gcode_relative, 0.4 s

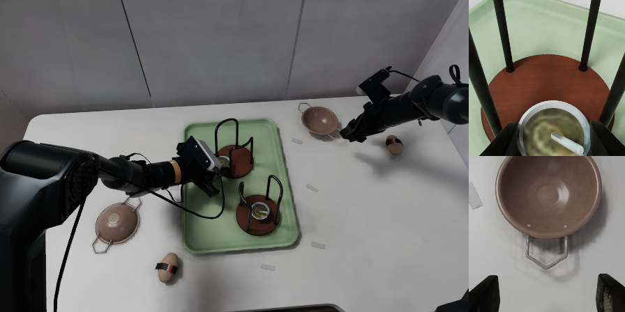R 469 -308 89, 42 28 -86, 57 -82 1, 60. L 419 27 34, 42 -77 -48, -87 -48 0, 42. Camera -10 24 699, 56 -4 -83, -8 -100 0

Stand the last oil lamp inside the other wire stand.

T1 G91 G1 X0.0 Y0.0 Z0.0 A0.0 B0.0 C0.0 S60.1
T2 G91 G1 X-0.2 Y0.5 Z0.5 A-0.1 B0.1 C0.3 S56.5
